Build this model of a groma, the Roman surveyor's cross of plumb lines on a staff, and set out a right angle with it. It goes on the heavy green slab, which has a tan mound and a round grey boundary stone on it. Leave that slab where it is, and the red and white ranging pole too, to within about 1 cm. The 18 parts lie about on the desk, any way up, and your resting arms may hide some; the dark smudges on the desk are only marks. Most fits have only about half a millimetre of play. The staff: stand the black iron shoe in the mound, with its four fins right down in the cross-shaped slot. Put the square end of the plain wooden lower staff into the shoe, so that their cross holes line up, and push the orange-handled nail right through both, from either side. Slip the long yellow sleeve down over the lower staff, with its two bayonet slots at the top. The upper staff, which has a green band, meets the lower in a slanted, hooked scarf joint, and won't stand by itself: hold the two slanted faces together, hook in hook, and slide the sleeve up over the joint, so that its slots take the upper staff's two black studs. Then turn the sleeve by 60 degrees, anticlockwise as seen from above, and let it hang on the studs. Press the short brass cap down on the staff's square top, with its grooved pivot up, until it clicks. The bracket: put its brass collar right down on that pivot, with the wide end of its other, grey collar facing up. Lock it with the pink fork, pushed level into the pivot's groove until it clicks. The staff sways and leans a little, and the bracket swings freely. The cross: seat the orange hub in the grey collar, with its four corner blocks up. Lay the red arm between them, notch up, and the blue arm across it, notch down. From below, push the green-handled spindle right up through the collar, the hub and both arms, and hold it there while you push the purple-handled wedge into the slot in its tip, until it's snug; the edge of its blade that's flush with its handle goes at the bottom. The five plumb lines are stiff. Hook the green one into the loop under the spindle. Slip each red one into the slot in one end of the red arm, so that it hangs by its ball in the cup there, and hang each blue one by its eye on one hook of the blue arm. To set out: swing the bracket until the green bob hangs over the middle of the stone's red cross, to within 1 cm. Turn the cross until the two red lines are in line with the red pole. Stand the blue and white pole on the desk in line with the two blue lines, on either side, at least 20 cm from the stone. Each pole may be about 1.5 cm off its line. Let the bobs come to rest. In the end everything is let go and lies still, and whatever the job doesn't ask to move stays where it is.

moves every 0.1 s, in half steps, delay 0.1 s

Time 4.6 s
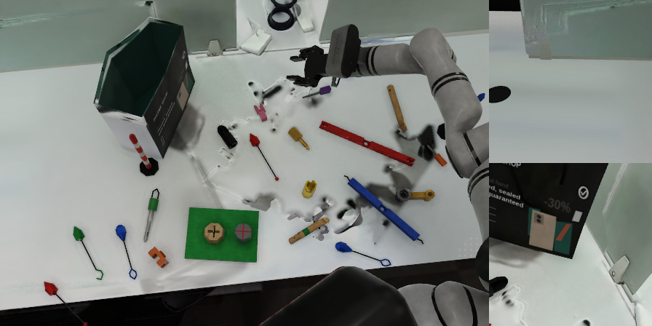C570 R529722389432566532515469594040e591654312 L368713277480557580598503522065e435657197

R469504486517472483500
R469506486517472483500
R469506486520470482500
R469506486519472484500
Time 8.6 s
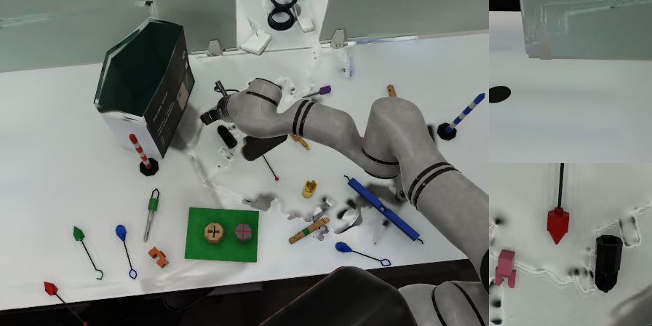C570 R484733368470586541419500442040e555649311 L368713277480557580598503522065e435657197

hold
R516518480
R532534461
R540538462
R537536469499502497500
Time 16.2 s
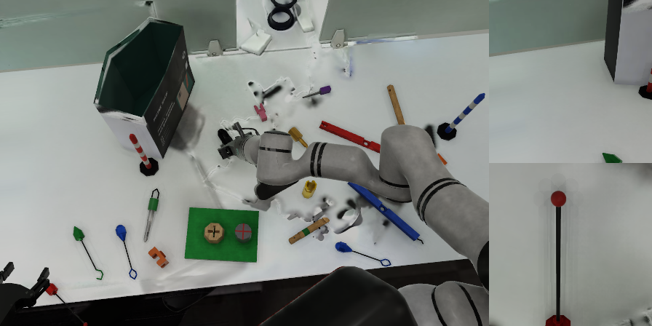C570 R494751355474587543415500447036e563660305 L399719275509559580599503487065e441664191

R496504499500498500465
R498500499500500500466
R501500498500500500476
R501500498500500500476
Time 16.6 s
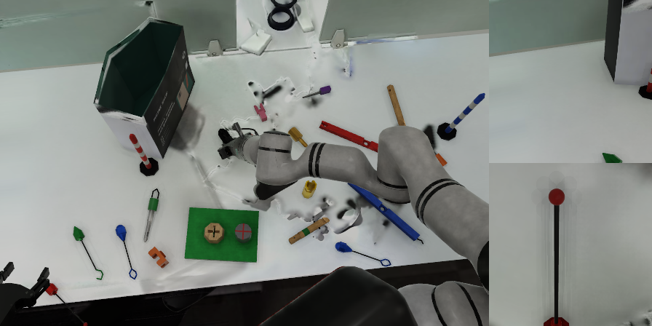C570 R494752355473587542415500447025e562660305 L399719275509559580599503487065e441664191

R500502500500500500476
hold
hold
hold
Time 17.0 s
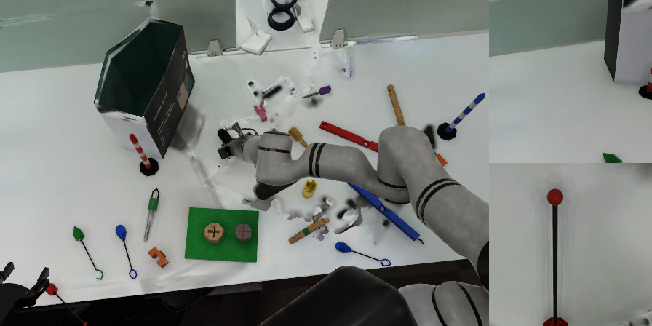C570 R493752355473586542415500447025e563660305 L399719275509559580599503487065e441664191

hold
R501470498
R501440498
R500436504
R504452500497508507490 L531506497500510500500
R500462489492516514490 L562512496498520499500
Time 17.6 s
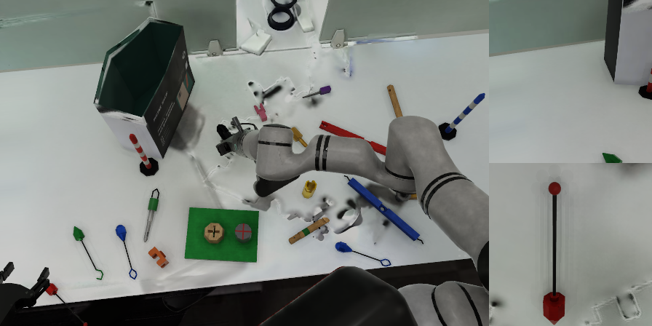C570 R493743354473587542416500446025e565658308 L399719275509559580599503487065e441664191

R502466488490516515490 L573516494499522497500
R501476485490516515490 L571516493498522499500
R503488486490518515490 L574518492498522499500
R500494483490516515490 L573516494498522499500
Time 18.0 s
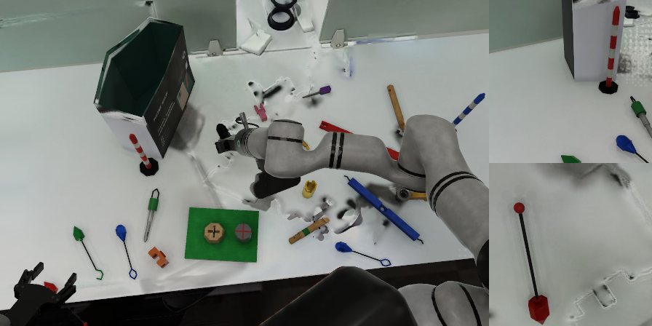C570 R492736350467586539410485459025e571659309 L414722274523559577595503470065e444666190

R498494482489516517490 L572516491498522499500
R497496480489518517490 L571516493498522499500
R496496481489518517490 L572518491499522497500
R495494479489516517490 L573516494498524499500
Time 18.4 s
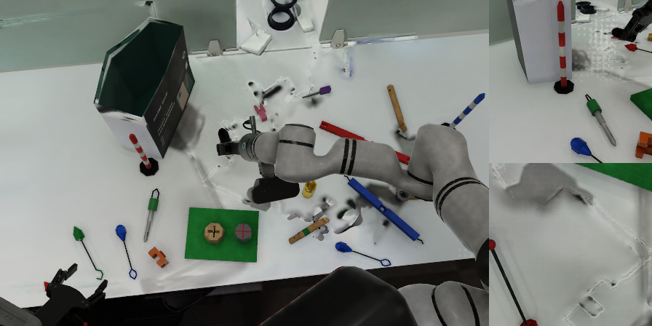C570 R492736346462585537408471472025e575662306 L429726272535560572589503455065e447668190

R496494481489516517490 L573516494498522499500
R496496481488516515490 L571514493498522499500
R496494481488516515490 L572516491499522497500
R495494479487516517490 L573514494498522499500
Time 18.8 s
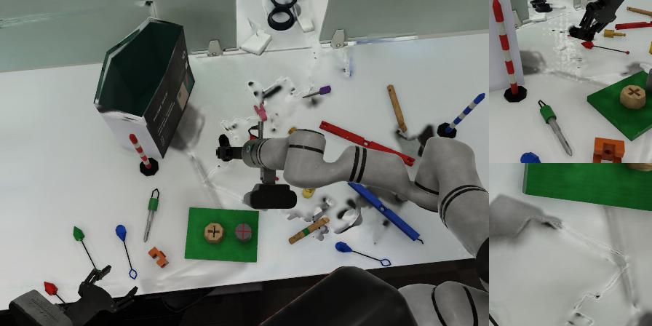C570 R492735342458584535409460485025e578665303 L442729271545561565582502442065e449670191

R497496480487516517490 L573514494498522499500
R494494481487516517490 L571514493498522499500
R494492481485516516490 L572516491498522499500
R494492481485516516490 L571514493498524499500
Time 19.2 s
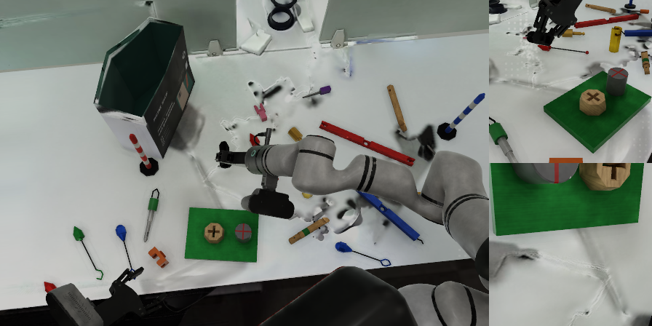C570 R491734337452582532414449502025e582669298 L459732270556562555569501428065e453672193

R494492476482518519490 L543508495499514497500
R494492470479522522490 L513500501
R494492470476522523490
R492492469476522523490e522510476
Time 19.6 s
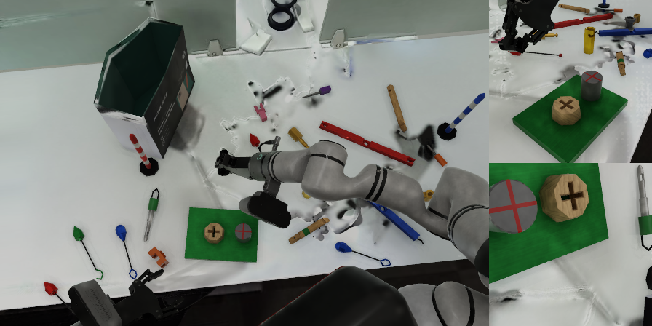C570 R490733332445579528424439521025e585672292 L466734269561562550563500422065e454673194

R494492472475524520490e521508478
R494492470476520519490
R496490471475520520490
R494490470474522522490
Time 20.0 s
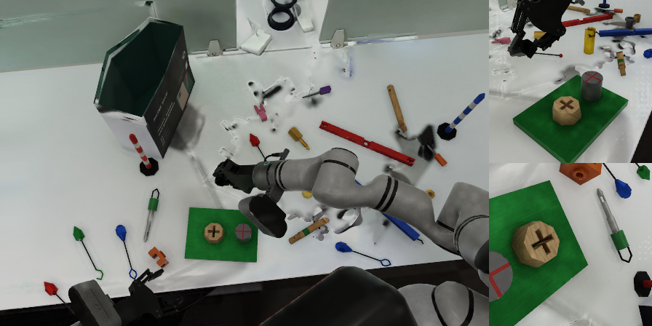C570 R489732326438575523438435545025e589675287 L466733269561561550563500423065e454673194

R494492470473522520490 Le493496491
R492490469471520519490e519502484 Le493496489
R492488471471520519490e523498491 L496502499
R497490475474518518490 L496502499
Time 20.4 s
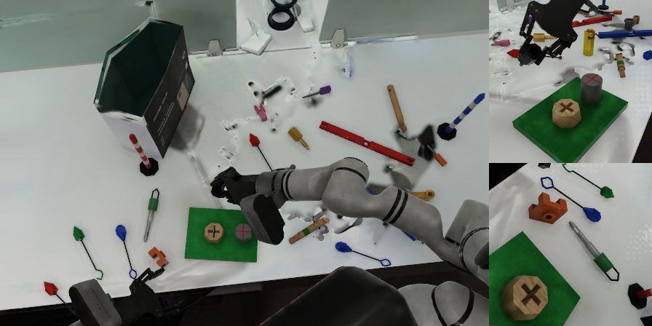C570 R488731319431570518456440567025e592676280 L466733269562561550563500422065e453673193

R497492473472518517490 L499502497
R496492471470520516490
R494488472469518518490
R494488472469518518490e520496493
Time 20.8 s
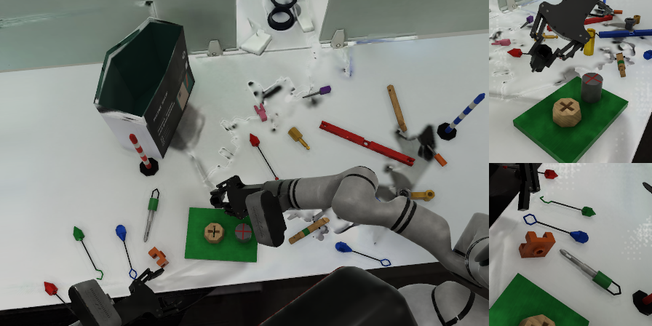C570 R487730312425565513472451583025e595677276 L466733269562561550563500422065e453673193

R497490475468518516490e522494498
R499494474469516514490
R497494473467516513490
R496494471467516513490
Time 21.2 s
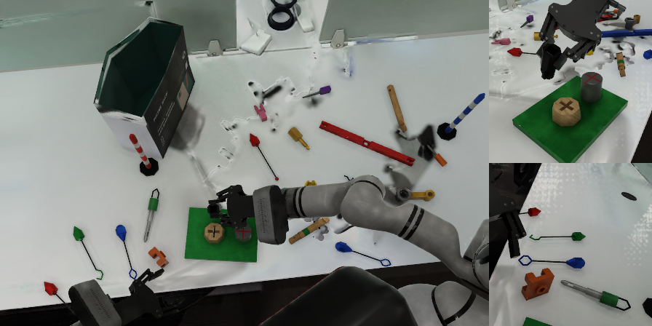C570 R486728306419559508488470595025e598677273 L466733269561561550563500422065e453673193

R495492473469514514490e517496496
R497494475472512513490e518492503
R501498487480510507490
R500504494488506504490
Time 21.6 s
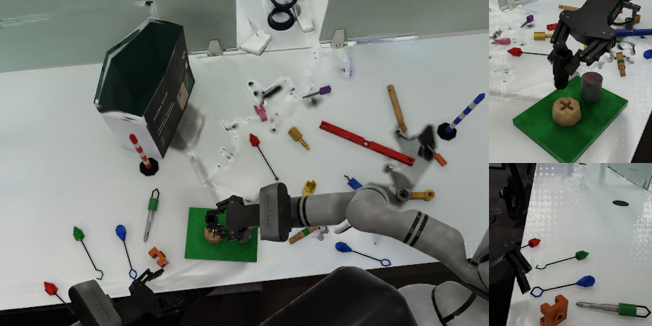C570 R485727301415553504499491600025e600676271 L466733269561561550563500422065e453673193

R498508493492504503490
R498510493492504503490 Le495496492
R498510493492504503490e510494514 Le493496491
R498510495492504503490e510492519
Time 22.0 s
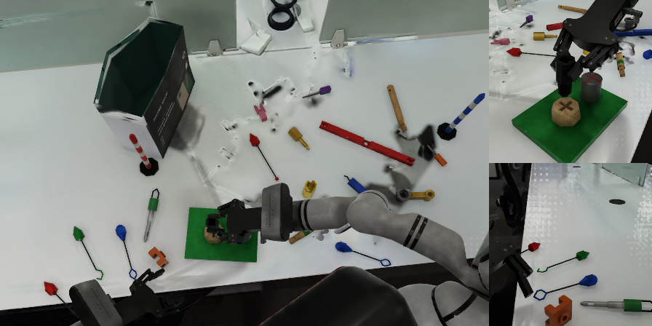C570 R485729299414551503502497600025e601676271 L466733269561561550563500422065e453672193

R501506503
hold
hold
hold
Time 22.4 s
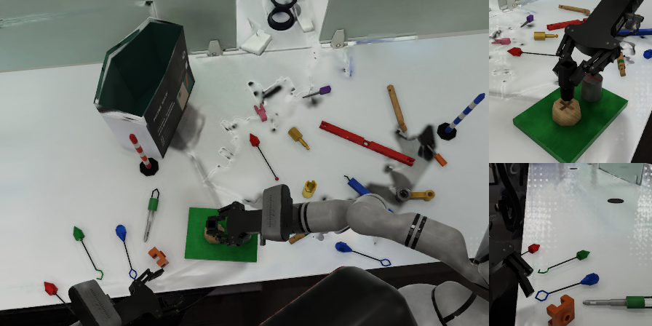C570 R485731299414550503504500600025e602676272 L466733269561561550563500422065e452672192

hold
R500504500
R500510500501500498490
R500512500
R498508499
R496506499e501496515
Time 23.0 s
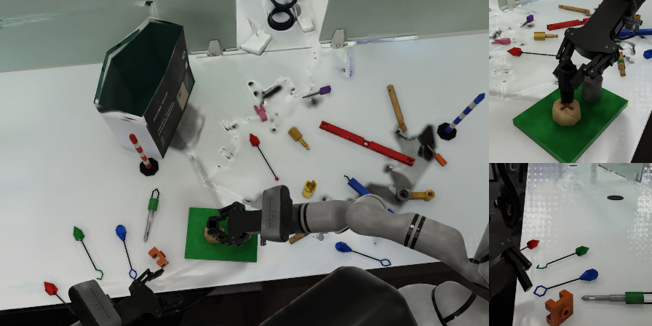C570 R485732299414551503504499600025e601676273 L466733269561561550563500422065e452672192

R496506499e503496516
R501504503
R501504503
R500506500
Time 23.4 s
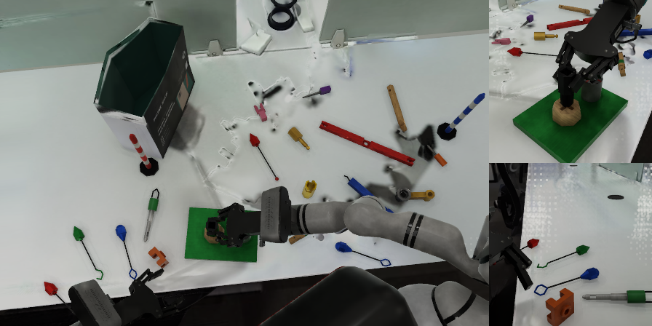C570 R485733299414551503504500600025e602675275 L466733269561561550563500422065e452672192

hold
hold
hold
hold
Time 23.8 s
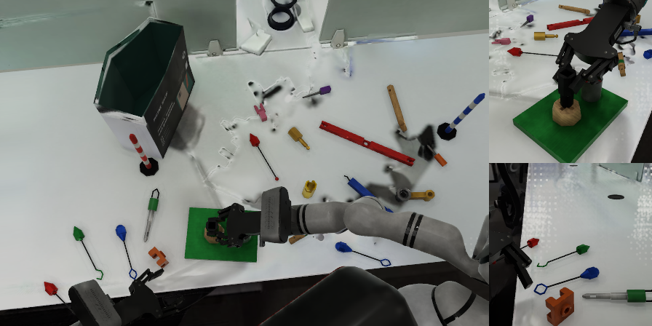C570 R485734299414551503504500600025e601675275 L466733269561561550563500422065e452672192

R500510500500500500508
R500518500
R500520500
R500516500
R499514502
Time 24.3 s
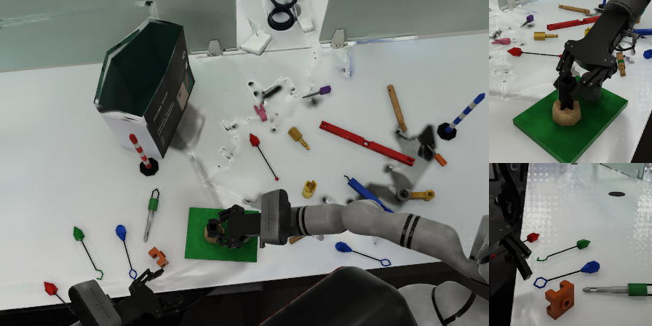C570 R485737299414551503503499600025e600676275 L466733269561561550563500422065e452672192

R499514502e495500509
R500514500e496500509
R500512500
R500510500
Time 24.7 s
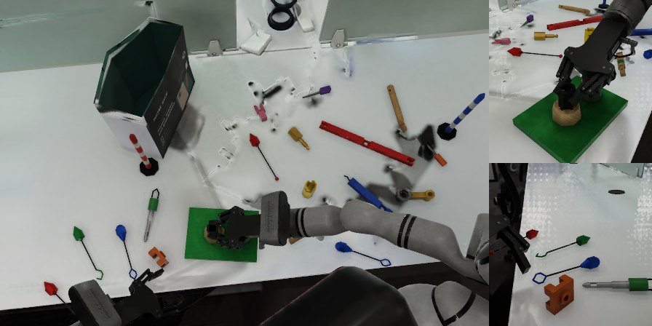C570 R485740299414551503503499600025e599676275 L466733269561561550563500422065e452672192

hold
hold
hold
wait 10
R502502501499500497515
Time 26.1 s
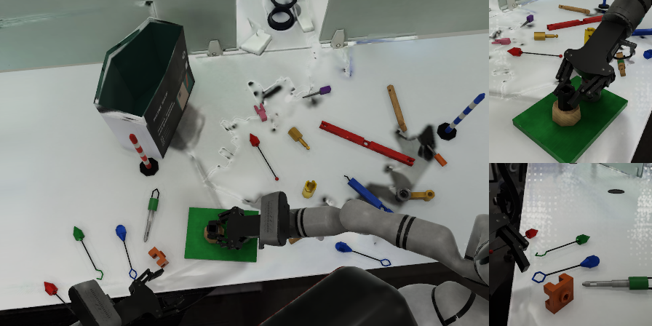C570 R485741299414551503504500600025e599676275 L466733269561561550563500422065e452672192

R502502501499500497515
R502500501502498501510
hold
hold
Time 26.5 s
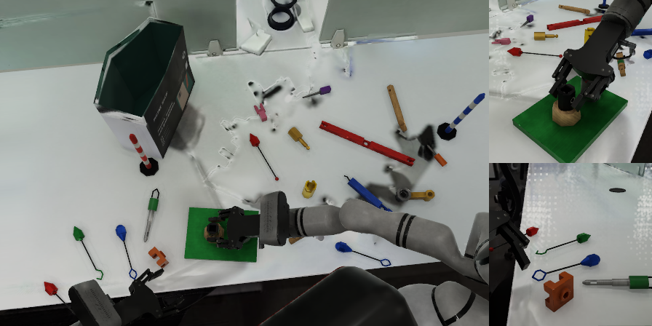C570 R485741299414551503503499600039e599676276 L466733269561561550563500422065e452672192

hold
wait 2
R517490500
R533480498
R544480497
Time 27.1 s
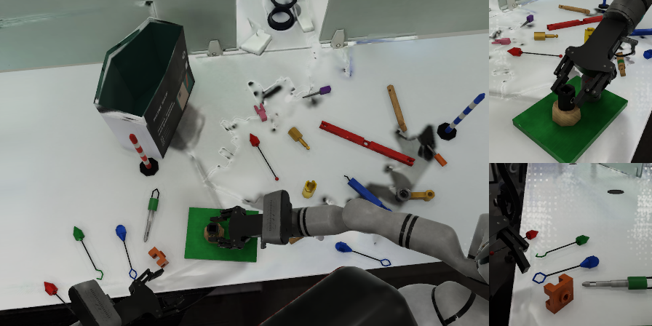C570 R487739299414550503504501600039e601675275 L466733269561561550563500422065e452672192

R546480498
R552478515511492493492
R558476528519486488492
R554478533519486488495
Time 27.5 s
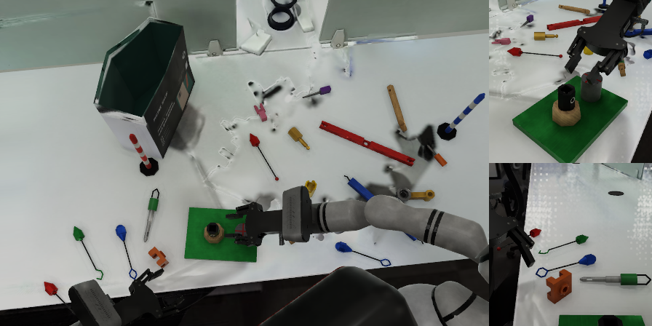C570 R496734300415553503501496600035e610670277 L466733269561561550563500422065e452672192

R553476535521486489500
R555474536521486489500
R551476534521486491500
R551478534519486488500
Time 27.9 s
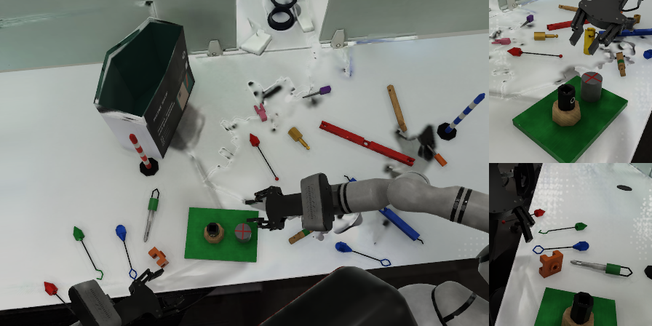C570 R507729307419558502490482598032e618662283 L466733269561561550563500422065e452672192

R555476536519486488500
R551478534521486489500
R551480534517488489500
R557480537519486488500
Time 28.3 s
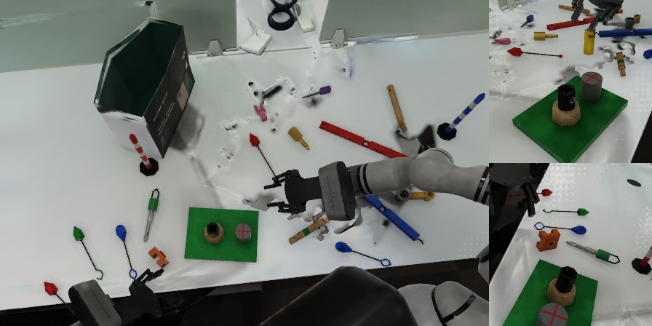C570 R517724314423564503479470593032e624654287 L466733269561561550563500422065e452672192

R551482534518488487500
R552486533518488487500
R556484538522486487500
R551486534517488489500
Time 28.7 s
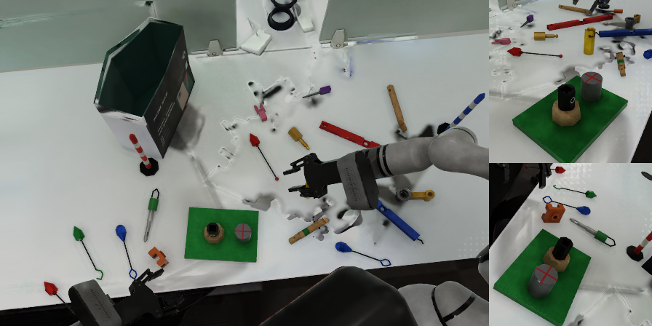C570 R528721322428569506467459585032e628646289 L466733269561561550563500422065e452672192

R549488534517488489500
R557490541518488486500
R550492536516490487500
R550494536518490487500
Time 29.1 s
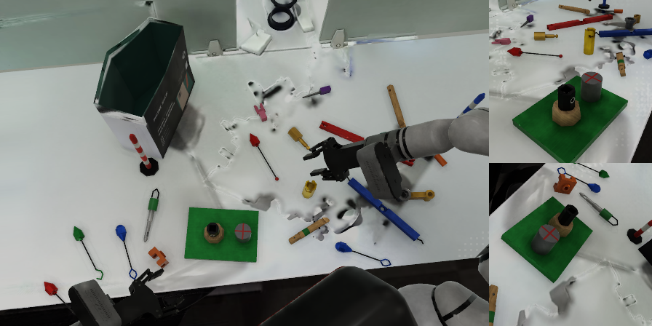C570 R538718330434574509456451575032e631640290 L466733269561561550563500422065e452672192

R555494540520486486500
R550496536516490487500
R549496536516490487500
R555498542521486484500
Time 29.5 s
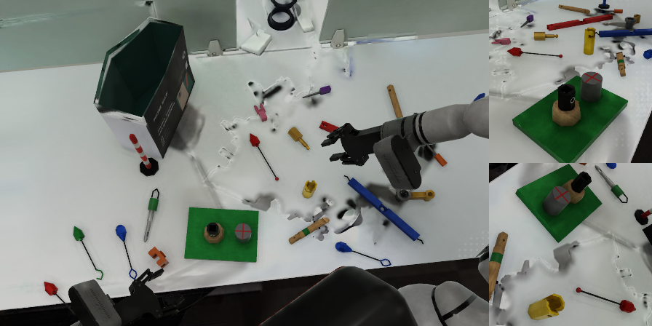C570 R548717337439578513445446564032e632636290 L466733269561561550563500422065e452672192

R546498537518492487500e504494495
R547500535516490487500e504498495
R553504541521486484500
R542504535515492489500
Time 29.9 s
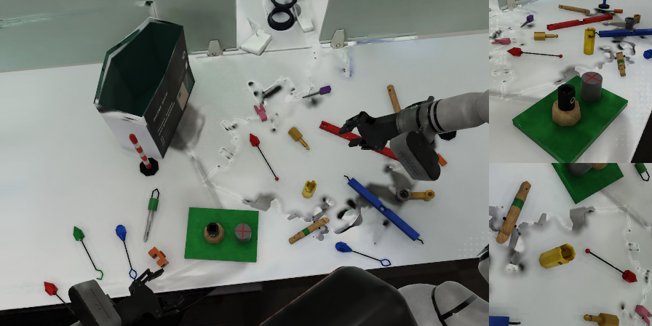C570 R558716346446582519434444550032e633634289 L466733269561561550563500422065e452672192

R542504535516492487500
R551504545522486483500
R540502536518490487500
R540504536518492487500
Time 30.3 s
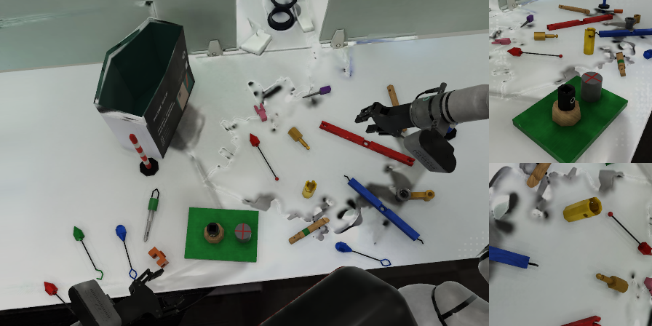C570 R567718353452584526425446537032e633633289 L466733269561561550563500422065e452672192

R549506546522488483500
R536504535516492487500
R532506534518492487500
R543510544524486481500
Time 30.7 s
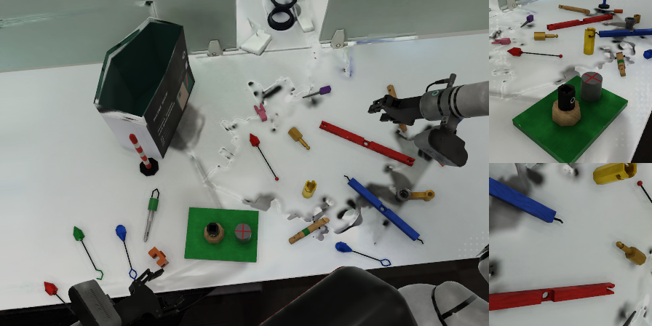C570 R575719361459585534417450525032e633633289 L466733269561561550563500422065e452672192

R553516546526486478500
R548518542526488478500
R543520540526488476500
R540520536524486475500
